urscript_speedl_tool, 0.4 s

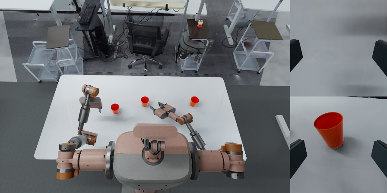R 111 1261 724, -57 46 68, 81 18 56, 78. L -363 1221 652, -1 100 -1, 100 1 -2, 78. Camera 1364, 2 84 54, 100 -2 0

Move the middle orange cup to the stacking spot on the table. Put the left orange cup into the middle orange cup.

speedl(in_tool([0.067, -0.043, 0.120, 0.14, -0.26, -0.44]), a=5) # right
rq_move(0) # right
speedl(in_tool([0.000, 0.000, 0.000, 0.00, 0.00, 0.00]), a=5) # left
rq_move(0) # left
